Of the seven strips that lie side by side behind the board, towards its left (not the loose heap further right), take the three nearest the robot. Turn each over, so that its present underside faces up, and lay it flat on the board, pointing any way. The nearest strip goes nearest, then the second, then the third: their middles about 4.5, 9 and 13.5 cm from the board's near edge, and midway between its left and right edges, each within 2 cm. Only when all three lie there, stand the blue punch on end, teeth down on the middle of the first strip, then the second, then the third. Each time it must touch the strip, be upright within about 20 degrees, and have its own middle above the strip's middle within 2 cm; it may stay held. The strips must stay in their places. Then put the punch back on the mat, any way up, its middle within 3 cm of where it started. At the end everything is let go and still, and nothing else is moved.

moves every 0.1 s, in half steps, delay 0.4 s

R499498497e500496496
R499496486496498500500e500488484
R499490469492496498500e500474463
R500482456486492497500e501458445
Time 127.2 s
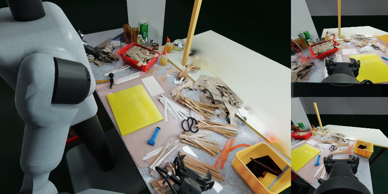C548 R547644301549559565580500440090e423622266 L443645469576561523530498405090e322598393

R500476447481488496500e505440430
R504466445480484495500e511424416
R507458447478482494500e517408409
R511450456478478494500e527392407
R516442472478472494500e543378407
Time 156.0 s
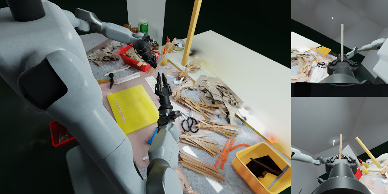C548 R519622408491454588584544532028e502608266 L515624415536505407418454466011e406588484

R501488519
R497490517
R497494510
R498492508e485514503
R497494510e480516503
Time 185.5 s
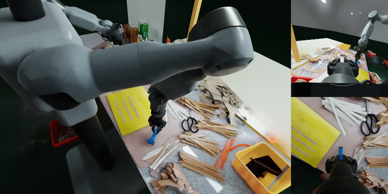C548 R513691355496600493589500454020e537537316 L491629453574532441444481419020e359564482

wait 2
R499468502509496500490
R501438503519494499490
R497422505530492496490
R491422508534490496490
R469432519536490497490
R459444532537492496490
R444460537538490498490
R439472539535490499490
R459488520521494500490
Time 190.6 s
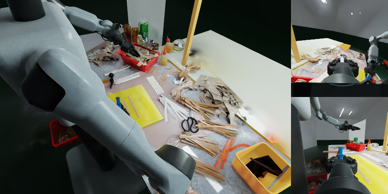C548 R457675399474506596597500526020e515602278 L491629453574532441444481419020e359564482

R500506496
R502506497
R502506497
R502506497
R502504497
R501504498
R501504498
R501504498
R501504498
R501504498
R501504498
R501504498
R500490500
R499476502
R522470510
R542466519e504480484
R537468523506500501490e498490483
R535478524506500501490
R526490519
R530488524
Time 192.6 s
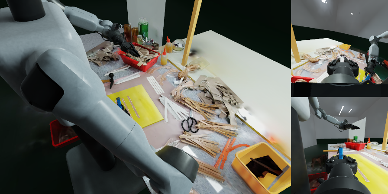C548 R459675398474510596597500526020e516600276 L491629453574532441444481419020e359564482

R519484523507500499490e491508492
R510488519507500499490e482514487
R506496513
R502498508
R500494509
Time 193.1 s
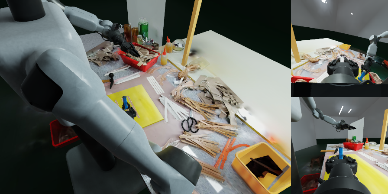C548 R468675401474509596597500526020e516599275 L491629453574532441444481419020e359564482

R500498504e484512488
R500500504e479512484
R502504501
R501506498
R501506498
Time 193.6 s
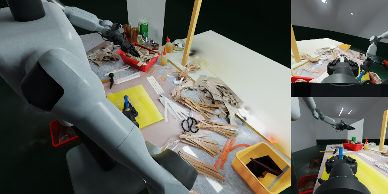C548 R469675402474507596597500526020e513601273 L491629453574532441444481419020e359564482

R502506501e488506489
R502506501e488506489
R502506501
R500506500
R500506500
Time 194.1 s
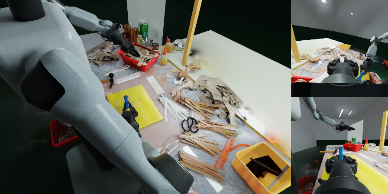C548 R469675402474505596597500526020e511603272 L491629453574532441444481419020e359564482

R500506500
R500506500
R502506501
R502506501
R500506500
R500506500
R502506501
R502506501
R502492501
R501478503
R520470514
R536466525
R533468528e493500492
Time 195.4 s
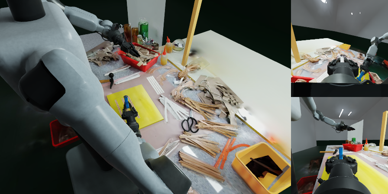C548 R469675402474505597597500526020e509604270 L491629453574532441444481419020e359564482

R525476528e487510495
R526488526
R524490527
R514484524
R510486519e487516499
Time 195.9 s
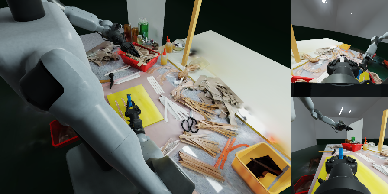C548 R474674404474508596597500526020e510601269 L491629453574532441444481419020e359564482

R505492516e480520495
R502494513
R500496509
R500498504
R500500504e483512493
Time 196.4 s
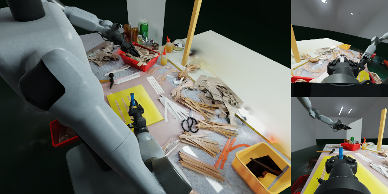C548 R478675407474508596597500526020e508604269 L491629453574532441444481419020e359564482

R499504502e478514490
R500506500
R500506500
R500506500
R500506500e490506497
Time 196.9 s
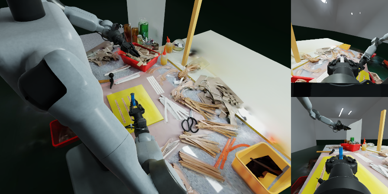C548 R479675407474506596597500526020e506606269 L491629453574532441444481419020e359564482

R500506500e491506495
R500506500
R500506500
R500506500
R500506500
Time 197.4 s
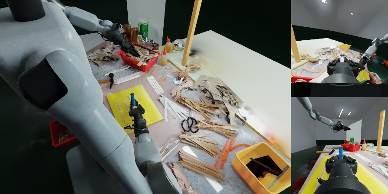C548 R479676407474505597597500526020e503608267 L491629453574532441444481419020e359564482

R500506500
R500506500
R500506500
R500506500
R500506500
R500506500
R499492502
R500478504
R506458494490502501490
R511440488483506502490
R525440473477510501490e503428437
R533450461474510501490e500422440
R540464454471512502490
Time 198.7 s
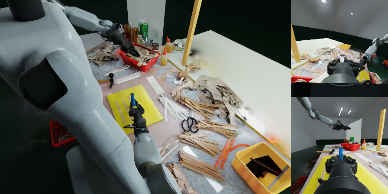C548 R479675406475509596597501525020e503605265 L491629453574532441444481419020e359564482

R539472455471512502490
R540472458471512502490
R542474459469512501490
R542472459470512499490
R542472462472512500490
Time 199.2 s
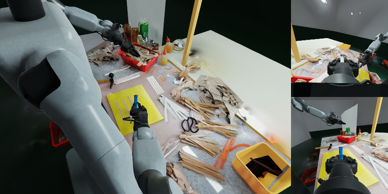C548 R485671396483536592598510515020e504588253 L491629453574532441444481419020e359564482

R541476464472512500490
R541478464470512499490
R540480465470512499490
R541480468472512500490
R542484471472512500490
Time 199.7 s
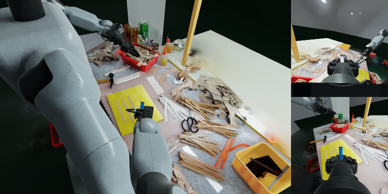C548 R494671381491564577599516499020e504573246 L491629453574532441444481419020e359564482

R542488471470512499490
R542492475472510500490
R538496478472510500490
R539512481472512500490
R542524471464512498490e604428596
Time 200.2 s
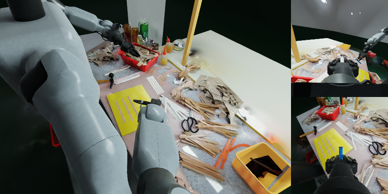C548 R503673366496585552597516481020e505567245 L491629453574532441444481419020e359564482

R546542471455514498490e616442623
R549554470449514496490e621454647
R547536483463506493490e592458621
R533520514479500493490
R510524519484504500490
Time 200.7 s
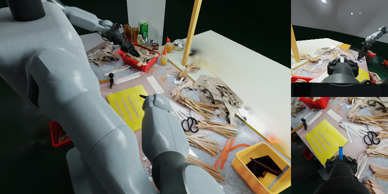C548 R507678359495595532594515469020e513565253 L491629453574532441444481419020e359564482

R504528518484502500490
R500520516489502499490e535480584
R497516517491502500490e533468588
R504510514489500499490
R508508518492500498490
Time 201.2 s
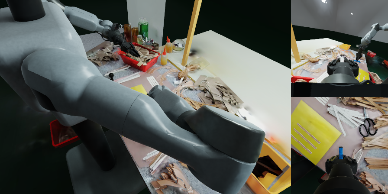C548 R513688354497600504590504458020e531561277 L491629453574532441444481419020e359564482

R503508515494500499490e515478566
R499504513e514468561
R504500514
R506502515
R502506513e504480537
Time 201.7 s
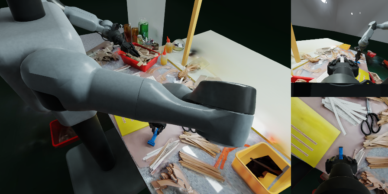C548 R512693354496600494589501454020e536558293 L491629453574532441444481419020e359564482

R499506513e507474545
R501498510501498498515
R501498510501498498515
R501498510501500498513
R499496511
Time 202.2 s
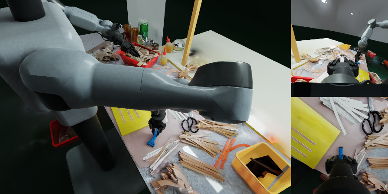C548 R512695354496600492589500454020e538554302 L491629453574532441444481419020e359564482

R500496512
R500496509
R501498507
R500498504
hold
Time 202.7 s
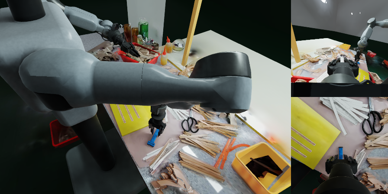C548 R513696354496600492589500454033e538552305 L491629453574532441444481419020e359564482

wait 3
R500456500
R500410500
R504386505e486400476
R508382507e478388483
R508428502
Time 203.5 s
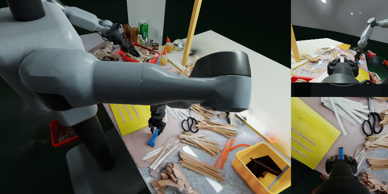C548 R512694355496600492589500455033e538550305 L491629453574532441444481419020e359564482

R508474502
R500500496
hold
hold
hold
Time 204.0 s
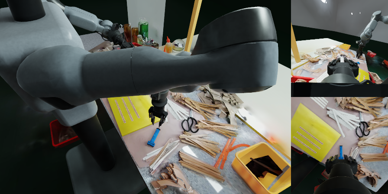C548 R513673356497600493589499454033e535533300 L491629453574532441444481419020e359564482

hold
hold
hold
hold
hold
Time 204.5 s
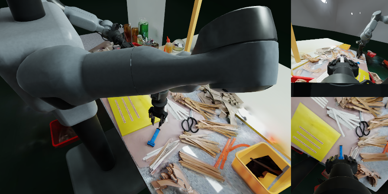C548 R513673356497600492589499455033e535533300 L491629453574532441444481419020e359564482

hold
hold
hold
hold
hold
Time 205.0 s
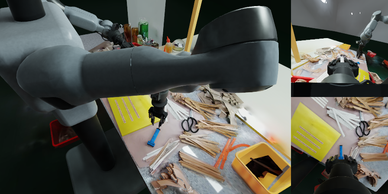C548 R513673356497600492589500455033e535533300 L491629453574532441444481419020e359564482

hold
hold
hold
hold
hold
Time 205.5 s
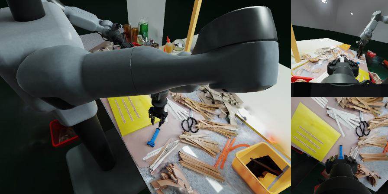C548 R513673356497600492589500455033e535533300 L491629453574532441444481419020e359564482

done
